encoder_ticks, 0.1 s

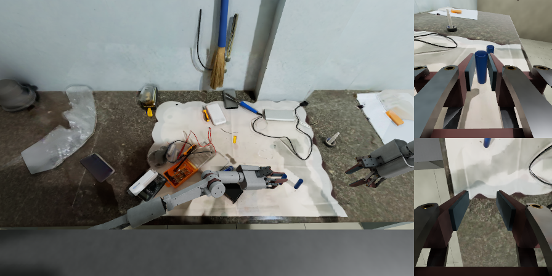R joints 108 -41 -85 -101 62 116 -76, 383 -512 151, 1 17 -98, 100 -7 0, 40. L joints -95 -104 155 -75 -32 26 32, 414 -294 80, 15 -92 -37, -98 -19 7, 18. Torso joints 610. Base. Head 0 56. Camera 116 1 806, 55 0 -83, 0 -100 0
3274,1577,1079,902,2755,3368,1187,40,970,862,3809,1198,1685,2345,2414,18,610,0,0,2048,2048,2687

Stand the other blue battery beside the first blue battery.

3274,1577,1079,902,2755,3368,1187,40,995,857,3810,1199,1695,2326,2448,12,610,0,0,2048,2048,2685
